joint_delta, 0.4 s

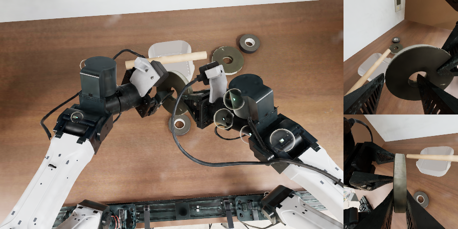R joints 33 64 51 -19 -16 24, 277 -15 254, 54 67 -50, 47 -74 -48, 17. L joints -18 74 55 -17 34 22, 322 40 246, 45 -75 -48, -86 -51 -1, 57. Camera 60 30 791, 31 -1 -95, -7 -100 -1

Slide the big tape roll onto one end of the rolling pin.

R482548558457562460483 L587596641334542656499
